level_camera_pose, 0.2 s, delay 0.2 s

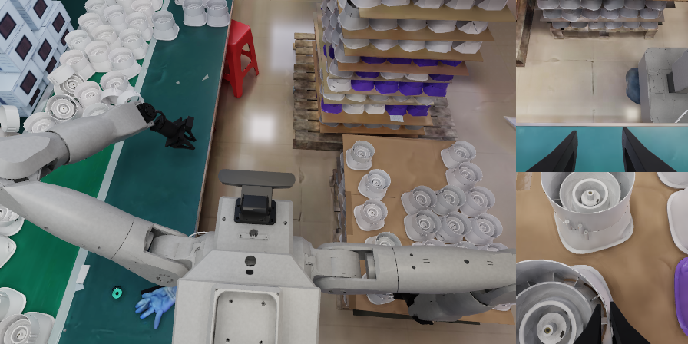R 606 1367 237, 5 77 64, 100 1 -9, 7. L -240 979 666, 65 76 -4, -6 0 -100, 36. Camera 1496, 1 87 49, 100 -1 0
R652842309505577564600501491007 L440745416565576496494500400036

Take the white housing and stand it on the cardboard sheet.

R652846308506577564600500491000
